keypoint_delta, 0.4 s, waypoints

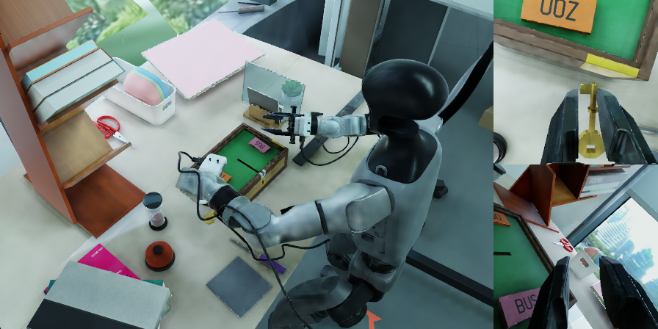R 51 861 876, -99 -11 -1, 8 -74 67, 26. L -72 941 696, 24 88 41, 91 -6 -40, 14. Camera 1012, 0 76 65, 100 0 0

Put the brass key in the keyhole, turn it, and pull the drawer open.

R477479497514546463498518429 L483460492502437586526443566
